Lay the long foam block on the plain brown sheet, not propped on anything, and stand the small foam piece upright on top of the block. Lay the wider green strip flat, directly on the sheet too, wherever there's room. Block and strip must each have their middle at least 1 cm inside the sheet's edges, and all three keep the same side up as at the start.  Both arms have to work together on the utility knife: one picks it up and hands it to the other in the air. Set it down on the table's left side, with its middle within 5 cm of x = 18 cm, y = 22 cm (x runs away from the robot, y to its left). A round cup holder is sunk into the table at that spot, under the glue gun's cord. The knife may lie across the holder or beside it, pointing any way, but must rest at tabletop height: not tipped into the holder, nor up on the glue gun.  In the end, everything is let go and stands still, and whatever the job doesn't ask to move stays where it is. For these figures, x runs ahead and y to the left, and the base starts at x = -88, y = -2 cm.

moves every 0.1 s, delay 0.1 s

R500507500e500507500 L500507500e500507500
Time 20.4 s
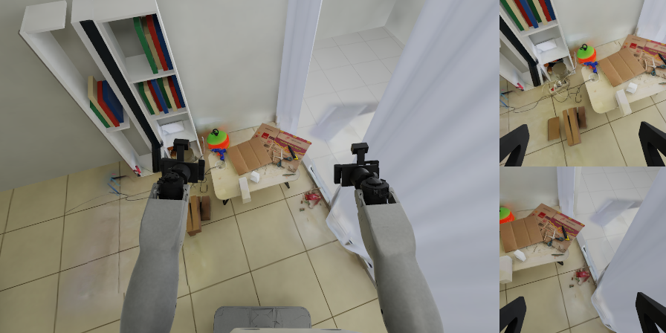C560 R585685363508562578599486501089e578652211 L445684365496563578599510497089e451652215 E500560

R499518498e500514499 L496517498e499514499
R499524497e499520498 L496523498e499520499
R499525498e499523499 L498525498e500523499
R499525498e500524499 L498525498e500524499
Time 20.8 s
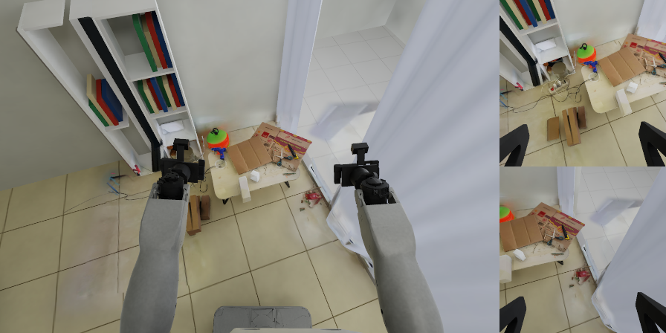C560 R585685363508562578599486501089e578652211 L445684365496563578599510497089e451652215 E500560

R499526498e500524499 L497525498e500524499
R499526498e500523499 L497525498e499523499
R499525499e499523499 L497525498e499523499
R499525499e499523499 L497525498e500523499
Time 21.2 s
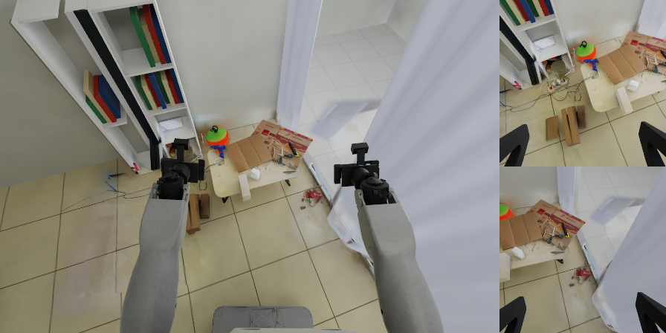C560 R585685363508562578599486501089e578652211 L445684365496563578599510497089e451652215 E500560

R499526498e500523499 L498526499e500523499
R500526498e500523499 L498526499e499523500
R499526498e500523499 L498525498e499523499
R499525498e499524499 L497525498e500524499
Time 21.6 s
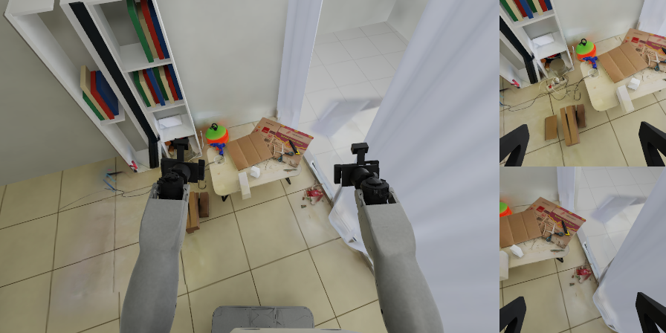C560 R585685363508562578599486501089e578652211 L445684365496563578599510497089e451652215 E500560

R499525498e500524499 L497525498e500524499
R499526499e500523499 L497525499e500523499
R499525499e500523499 L497525499e499523499
R499525498e499523499 L498525498e499523499
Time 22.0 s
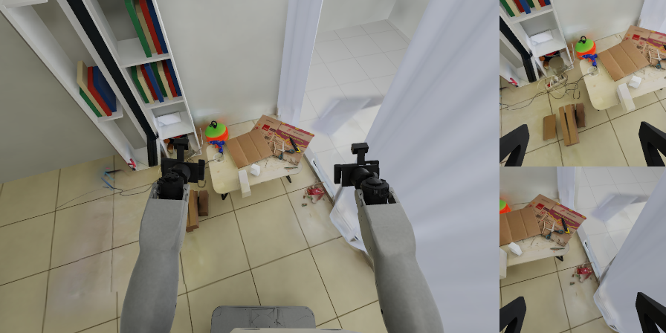C560 R585685363508562578599486501089e578652211 L445684365496563578599510497089e451652215 E500560

R499526498e499524499 L498525498e500523499
R499526498e500523499 L497525498e500523499
R499526498e500523499 L497525499e500523499
R499526498e500524499 L497525499e499523499
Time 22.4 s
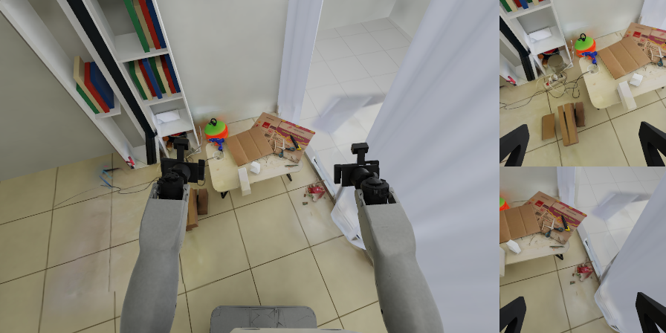C560 R586685363508562578599486501089e578652211 L445684365496563578599510497089e451652215 E500560

R499526499e499524499 L498525498e499524499
R499525499e499524500 L498526498e500524499
R499524499e500523499 L497526498e500523499
R500525499e500523499 L497525499e500523499
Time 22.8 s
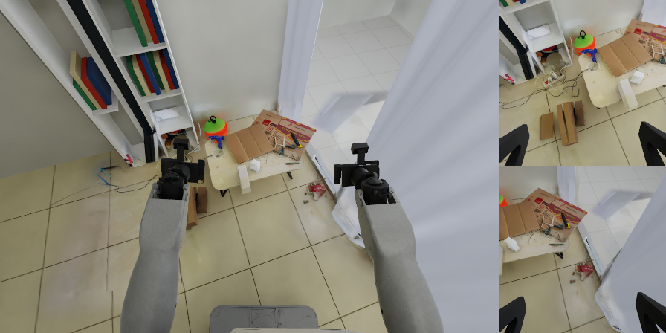C560 R586685363508562578599486501089e578652211 L445684365496563578599510497089e451652215 E500560

R499525499e500523499 L497525499e499523499
R499525499e500523499 L498525498e499523499
R499525499e500523499 L498525498e499523499
R499525499e500524499 L497525498e500523499
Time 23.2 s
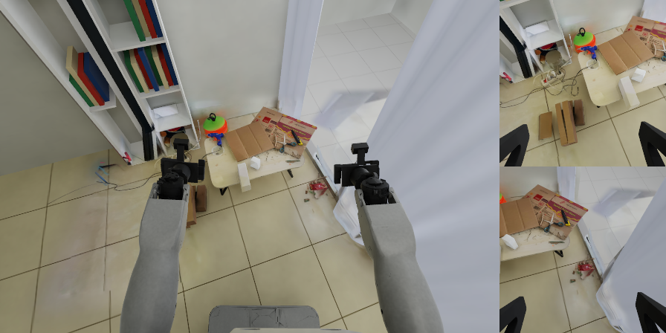C560 R586685363508562578599486501089e578652211 L445684365496563578599510497089e451652215 E500560

R499518499e499518499 L497519499e500518500
R500512499e500512499 L498513499e500512499
R499507499e500507500 L497508499e499507499
R500506499e500507500 L497507498e499506499
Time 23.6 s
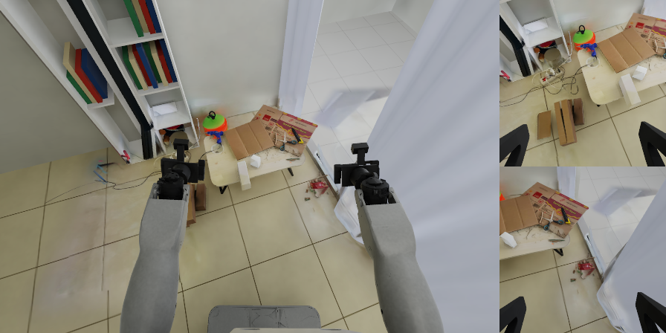C560 R586685363508562578599486501089e578652211 L445684365496563578599510497089e451652215 E500560

R500506500e500507500 L497506498e499507499
R500506500e500507500 L497508498e500507499
R500506500e500506500 L497507499e500506499
R499506500e500506500 L498507498e500506499
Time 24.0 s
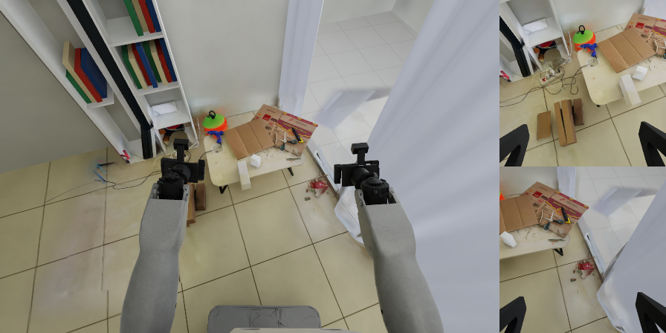C560 R586685363508562578599486501089e578652211 L445684366496563578599510497089e451652215 E500560

R499505500e500507500 L498506499e499507499
R500506499e500508499 L498507499e499508499
R500507499e500508499 L497508499e499508499
R500507499e500507500 L497507498e500507499
R500506500e500507500 L497507498e500507499
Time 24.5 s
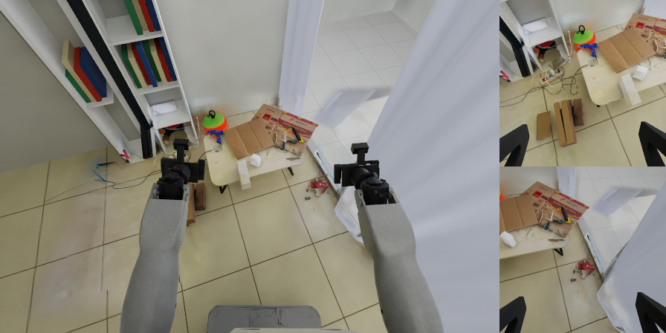C560 R586685363508562578599486501089e578652211 L445684366496563578599510497089e451652215 E500560

R500506500e500507500 L497507498e499507499
R499506500e500507500 L497508498e499507499
R499506499e500506499 L498507498e500506499
R500506499e500506499 L498507498e500506499
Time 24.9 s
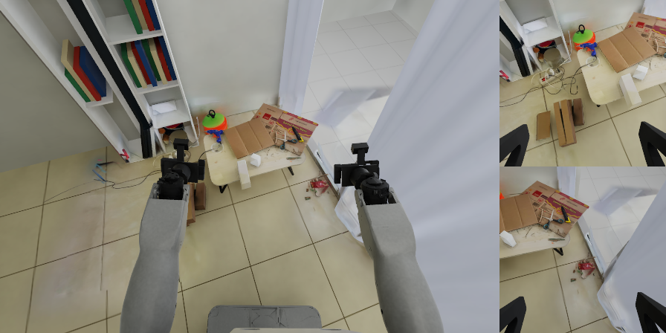C560 R586686363508562578599486501089e578652212 L445684366496563578599510497089e451652215 E500560

R500505500e500506500 L497506499e499506499
R500503500e500506500 L497505499e499506499
R500503500e500506500 L497504499e499506499
R499504499e500506499 L497504498e499506499
R499504499e500506499 L498504498e499506499
R500504499 L499504499
R500503500 L498504499
R500503500 L498504499
R500503500 L498503499
R499503499 L498503499
R499503500 L499503499
R500503500 L499503499
R500503500 L499503499
R500503500 L499503500
R500503500 L500503500
R500503500 L500502500
R499502500 L499503500
R500502499 L499502500
R500502499 L500502500
L500503500
L499503500
L499503500
L500502500 B505500500
R500502501 L500503499 B510500500
R500503500 L500503499 B515501501
R500502500 L500502500 B519501501
R500502500 B520501500
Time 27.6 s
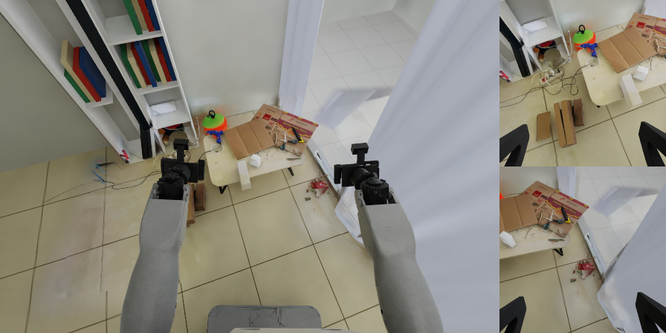C560 R586686363508562578599486501089e578652211 L445684366496563578599510497089e451652215 E500560

R500502500 B520501500
R500502500 L499502500 B520502500
R500502500 L499502500 B520502501
R500502500 L500502500 B520502501
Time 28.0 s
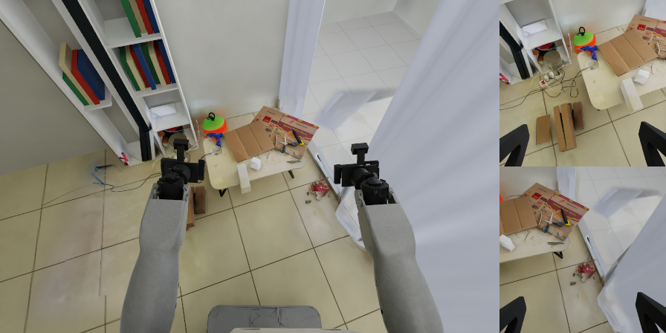C560 R586686363508562578599486501089e578652211 L445684366496563578599510497089e451652215 E500560

R500502500 L501502500 B520502500
R500503500 L500502500 B520502500
R500503500 L500502500 B520503500
R500502500 L500502500 B520503500
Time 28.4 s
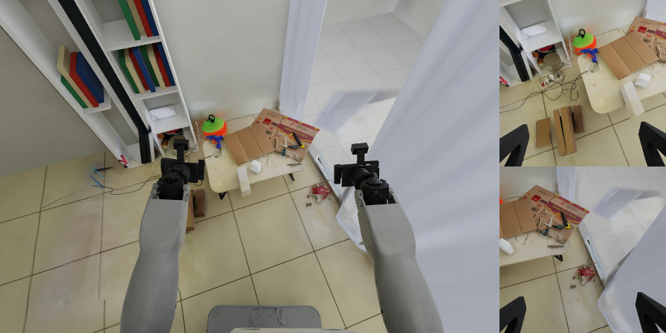C560 R586686363508562578599486501089e578652211 L445684366496563578599510497089e451652215 E500560

L500503500 B520503501
R500502500 L500503500 B520503501
R500503500 L500502500 B520502501
R500503500 B521502500
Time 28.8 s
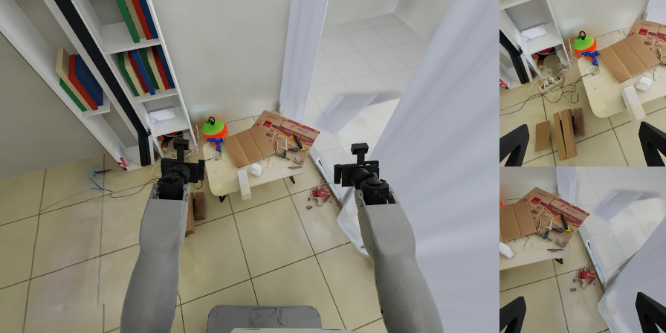C560 R586686363508562578599486501089e578652211 L445684366496563578599510497089e451652215 E500560

R500502500 L500502500 B521502500
L500502500 B521502501
R500502500 L500502500 B520503501
R500503500 L500502500 B520503501
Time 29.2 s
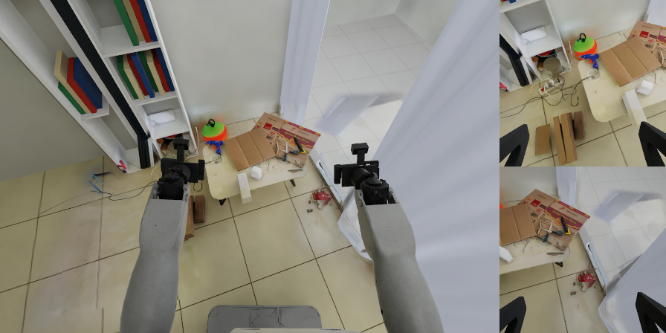C560 R586686363508562578599486501089e578652211 L445684366496563578599510497089e451652214 E500560

R500503500 L500503500 B520503501
L500503500 B520502500
L500502500 B520502500
L500502500 B520502501
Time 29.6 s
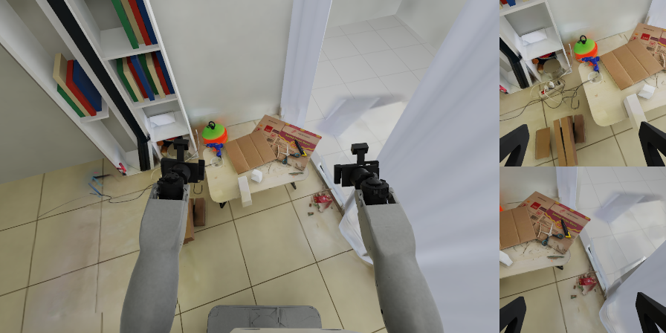C560 R586686363508562578599486501089e578652211 L445684366496563578599510497089e451652214 E500560

L500502500 B520502501
L500502500 B520502500
L500502500 B520503500
L500502500 B520503501
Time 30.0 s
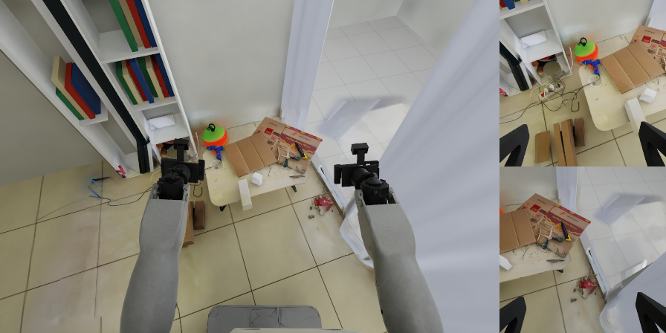C560 R586686363508562578599486501089e578652211 L445684366496563578599510497089e451652215 E500560

L500503500 B520503501
L499503500 B520502501
R500502500 L500502500 B520502501
L500502500 B520502501
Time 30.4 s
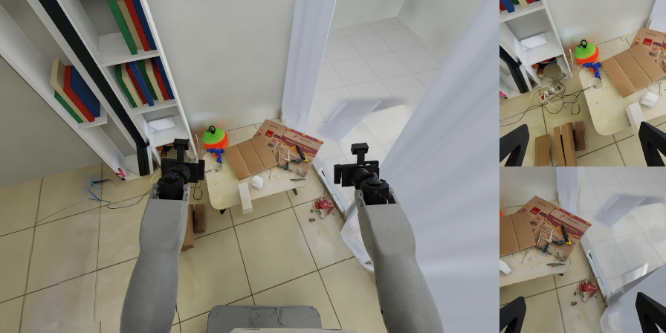C560 R586686363508562578599486501089e578652211 L445684366496563578599510497089e451652215 E500560

L500502500 B520502500
R500502500 L500502500 B520503500
R500503500 L500502500 B520503501
R500503500 L500503500 B520503501
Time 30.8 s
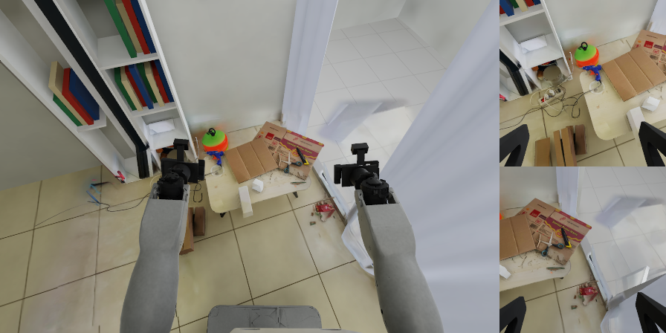C560 R586686363508562578599486501089e578652211 L445684366496563578599510497089e451652215 E500560

R500502500 L500503500 B520502500
R500502500 L500502500 B520502500
R500502500 L500502500 B521502501
R500502500 L500502500 B521502501
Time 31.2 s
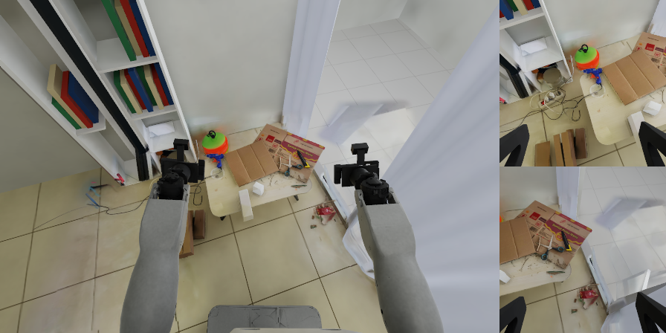C560 R586686363508562578599486501089e578652211 L445684366496563578599510497089e451652215 E500560

R500503500 L500503500 B520503501
R500503500 L500502500 B520503501
R500502500 L500502500 B520503500
L500502500 B520502500
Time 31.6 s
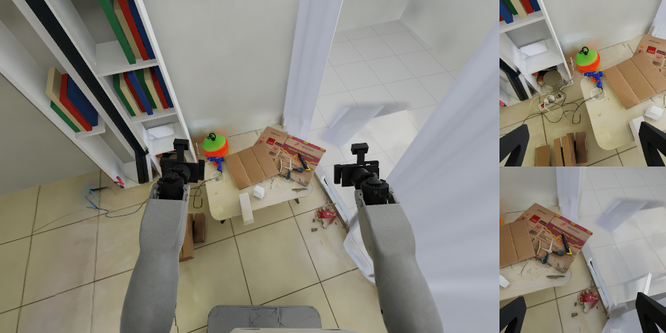C560 R586686363508562578599486501089e578652211 L445684366496563578599510497089e451652215 E500560

R500502500 L500503500 B520502501
R500502500 L500503500 B520502501
R500503500 L500502500 B520502501
R500503500 L500502500 B520502500
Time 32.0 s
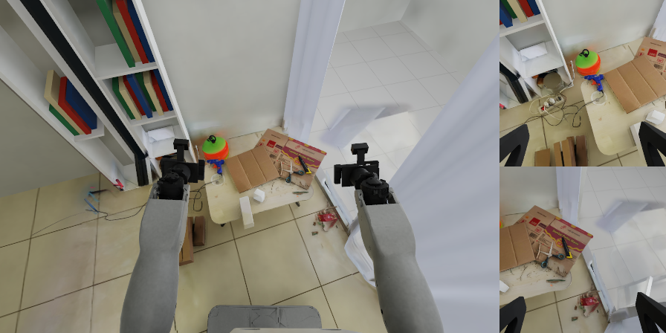C560 R586686363508562578599486501089e578652211 L445684366496563578599510497089e451652215 E500560

R500502500 L500502500 B520503500
R500502500 L500503500 B520503501
R500502500 L500503500 B520503501
R500502500 L501502500 B520502500
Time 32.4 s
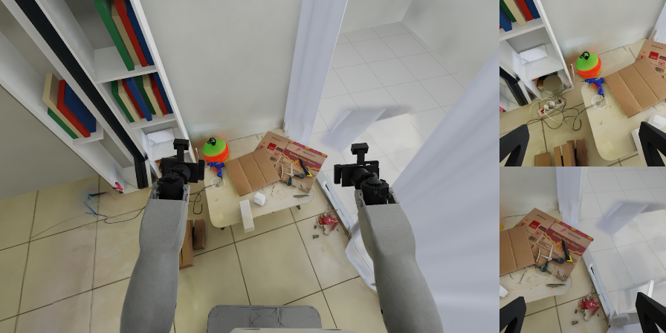C560 R586686363508562578599486501089e578652211 L445684366496563578599510497089e451652215 E500560

R500503500 L501502500 B520502500
R500503500 L500502500 B520502501
R500502500 L500503500 B521502501
L500503500 B521503501
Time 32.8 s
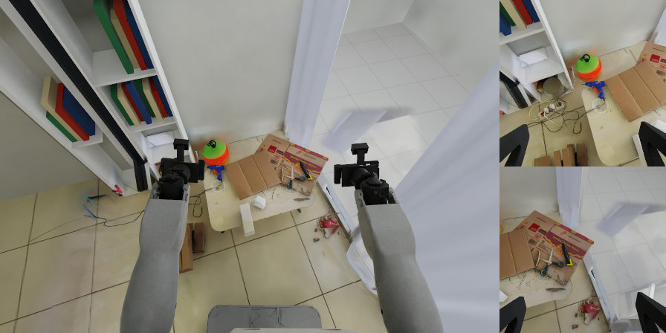C560 R586686363508562578599486501089e578652211 L445684366496563578599510497089e451652215 E500560

R500502500 L500502500 B521503501
R500503500 B520503500
R500503500 L500502500 B520502500
R500502500 L500503500 B520502501
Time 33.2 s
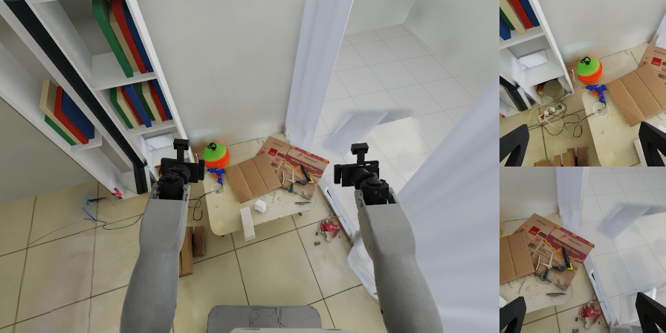C560 R586686363508562578599486501089e578652211 L445684366496563578599510497089e451652215 E500560

R500502500 L500503500 B520502501
R500502500 L500503500 B520502500
R500502500 L500502500 B520503500
R500502500 L500502500 B520503501
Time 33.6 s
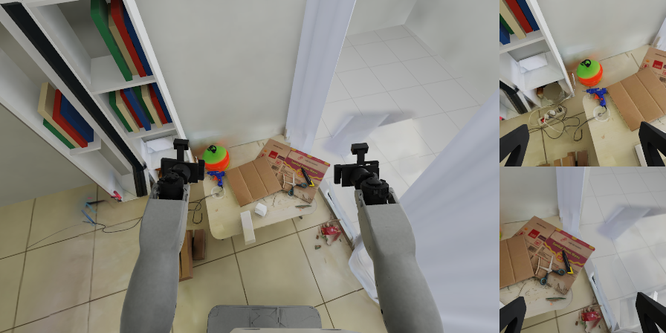C560 R586686363508562578599486501089e578652211 L445684366496563578599510497089e451652215 E500560

R500503500 B520503501
R500503500 L500502500 B520502501
L500502500 B520502500
R500502500 L500502500 B520502500
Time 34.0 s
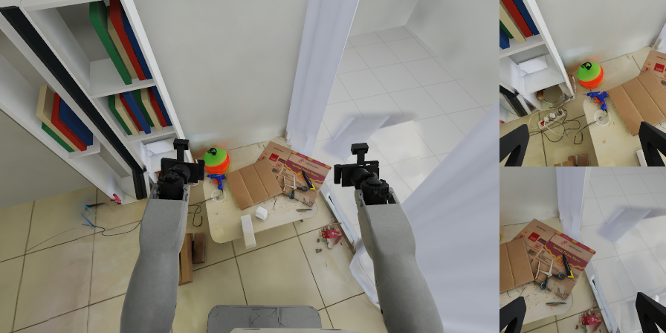C560 R586686363508562578599486501089e578652211 L445684366496563578599510497089e451652215 E500560

R500502500 L500502500 B520502501
R500502500 L500502500 B520503501
R500502500 L500503500 B520503500
R500502500 L500503500 B520503500
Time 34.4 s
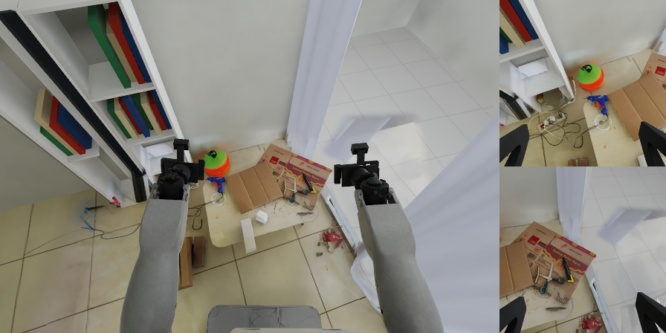C560 R586686363508562578599486501089e578652211 L445684366496563578599510497089e451652215 E500560

R500503500 L500502500 B520502501
R500503500 L500502500 B521502501
R500502500 L500502500 B521502501
R500502500 L500503500 B521502501
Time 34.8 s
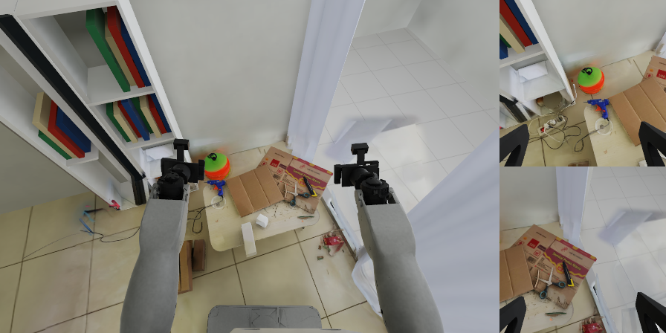C560 R586686363508562578599486501089e578652211 L445684366496563578599510497089e451652215 E500560

R500502500 L500503500 B520502500
R500502500 L500502500 B520503500
R500503500 L500502500 B520503501
R500503500 L500502500 B520503501
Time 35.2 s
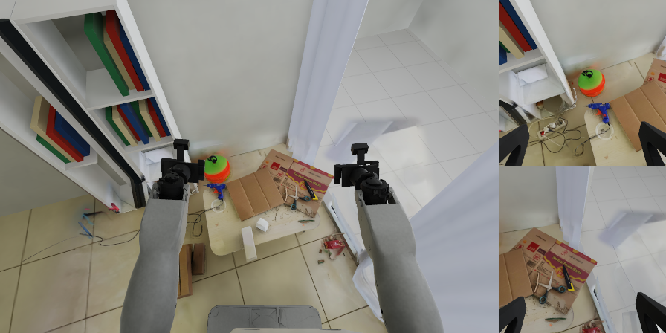C560 R586686363508562578599486501089e578652211 L445684366496563578599510497089e451652215 E500560

R500502500 L500502500 B520502500
L500503500 B520502500
R500502500 L500503500 B520502501
R500503500 L499502500 B520502501
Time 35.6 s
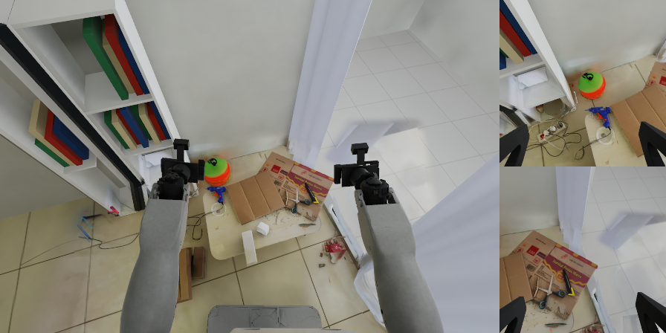C560 R586686363508562578599486501089e578652211 L445684366496563578599510497089e451652215 E500560

R500503500 B520503501
R500502500 L500502500 B520503501
L500503500 B520503500
R500502500 L500503500 B520502500
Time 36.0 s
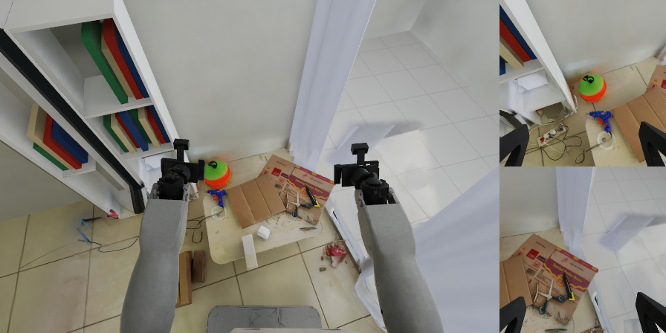C560 R586686363508562578599486501089e578652211 L445684366496563578599510497089e451652215 E500560

R500502500 L500502500 B520502501
R500502500 B520502501
R500502500 L500502500 B520502500
R500503500 L500502500 B520503500
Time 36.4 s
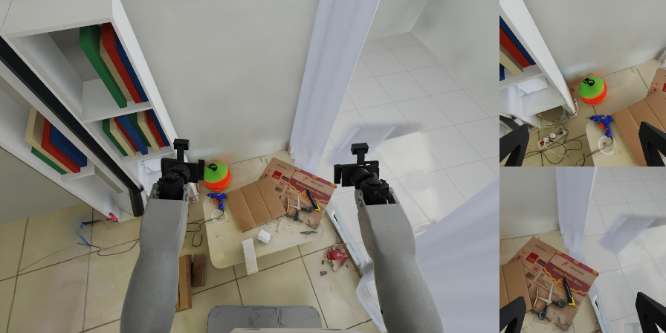C560 R586686363508562578599486501089e578652211 L445684366496563578599510497089e451652215 E500560

R500503500 L500502500 B520503501
R500502500 L500503500 B521503501
L500503500 B521502501
L500502500 B521502500
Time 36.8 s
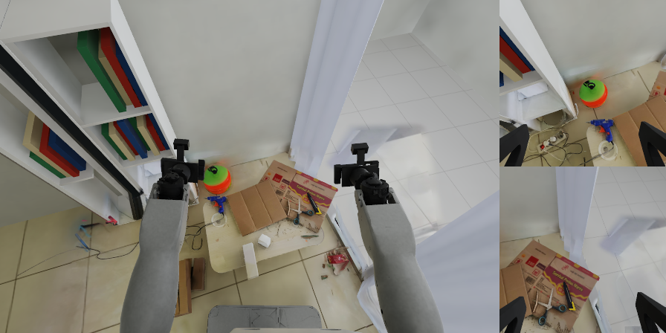C560 R586686363508562578599486501089e578652211 L445684366496563578599510497089e451652215 E500560

R500502500 B520502500
R500502500 L500502500 B520502501
R500502500 L500503500 B520502501
R500502500 L501502500 B520503501
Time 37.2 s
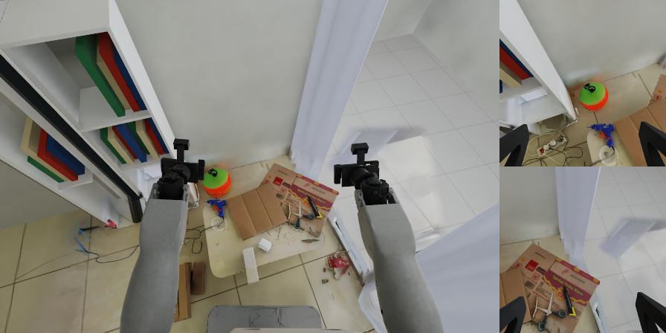C560 R586686363508562578599486501089e578652211 L445684366496563578599510497089e451652215 E500560

R500503500 L500502500 B520503500
R500503500 L500502500 B520503501
R500502500 L500502500 B520502501
L500502500 B520502500
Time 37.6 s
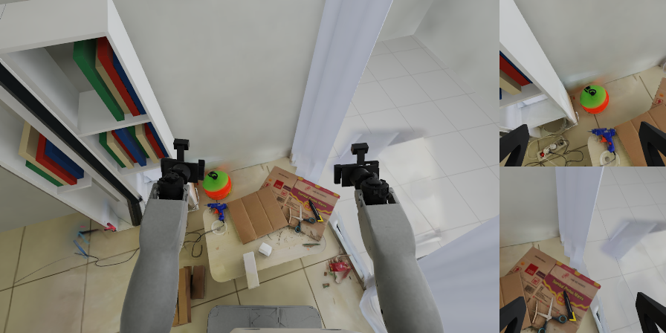C560 R586686363508562578599486501089e578652211 L445684366496563578599510497089e451652215 E500560

R500502500 L500503500 B520502500
R500502500 L500503500 B520502501
R500503500 L500502500 B520503501
R500503500 L500502500 B520503501
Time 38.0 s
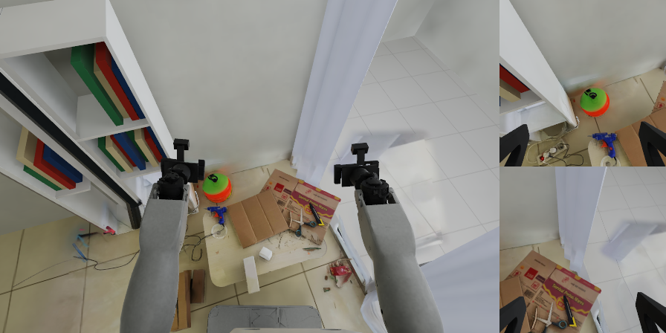C560 R586686363508562578599486501089e578652211 L445684366496563578599510497089e451652215 E500560

R500502500 L501502500 B520503500
L500502500 B520502500
R500502500 L500502500 B515502500
R500503500 L500503500 B511501500
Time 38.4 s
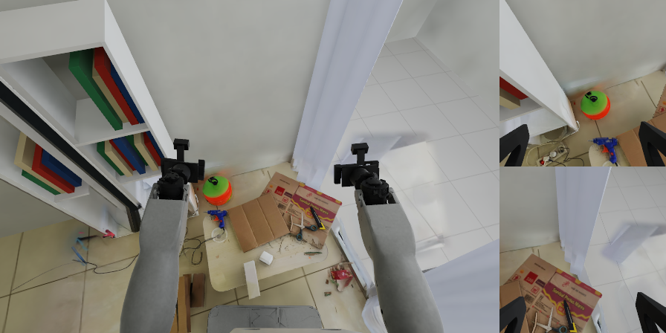C560 R586686363508562578599486501089e578652211 L445684366496563578599510497089e451652214 E500560

R500503500 L500503500 B506501500
L500503500
L500502500
hold
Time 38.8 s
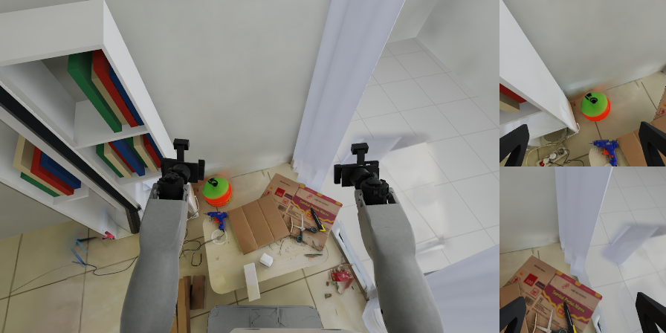C560 R586686363508562578599486501089e578653211 L445684366496563578599510497089e451653215 E500560

L499502500
R500509500e500509500 L499509500e500509500
R500516500e500516500 L500516500e500516500
R500521500e500522500 L501521500e500522500
R500522501e500523500 L500523500e500523500
R500523500e500523500 L500524500e500523500
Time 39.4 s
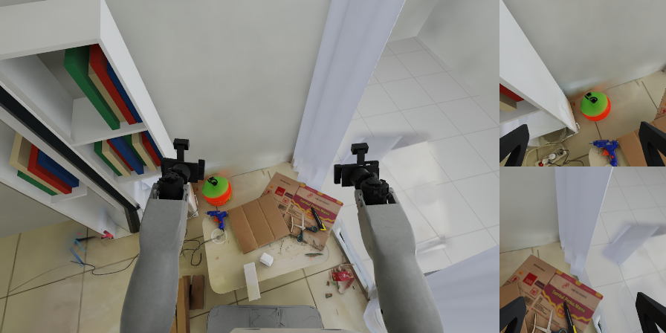C560 R586686363508562578599486501089e578652211 L445684366496563578599510497089e451652215 E500560

R500523500e500523500 L500524500e500523500
R500524500e500523500 L500523500e500523500
R500524500e500524500 L500523500e500524500
R500524500e500524500 L500524500e500524500
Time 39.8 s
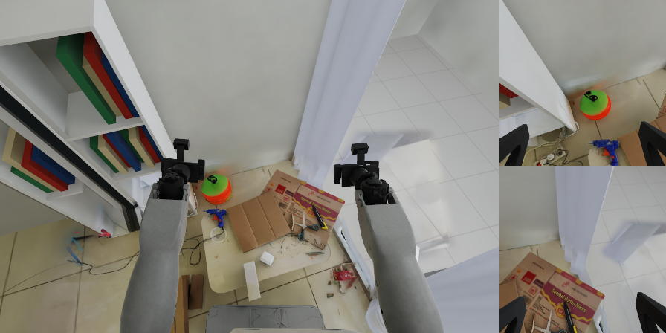C560 R586686363508562578599486501089e578652211 L445684366496563578599510497089e451652215 E500560

R500524500e500523500 L500524501e500523500
R500523500e500523500 L500523500e500523500
R500523500e500523500 L500523500e500523500
R500523500e500523500 L500523500e500523500
